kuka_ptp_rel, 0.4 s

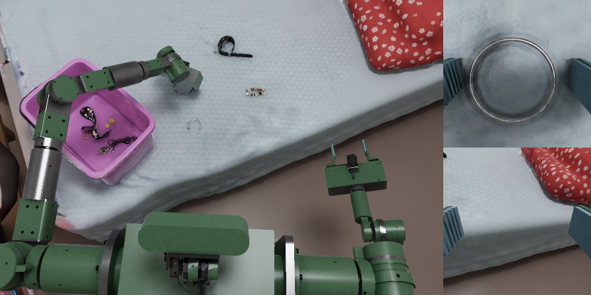R joints 76 -66 -78 -137 17 54 -6, 396 -409 158, 94 -2 -33, 9 -95 31, 86. L joints -7 91 41 -58 -112 47 -34, 674 113 16, 24 -10 -97, -35 -94 1, 86. Camera -42 -31 1237, 36 0 -93, 4 -100 2

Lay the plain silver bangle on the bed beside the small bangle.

L: PTP_REL {A1 0.36, A2 0.16, A3 -0.32, A4 0.96, A5 -0.37, A6 0.50, A7 0.88}
L: GRIP(29.1)
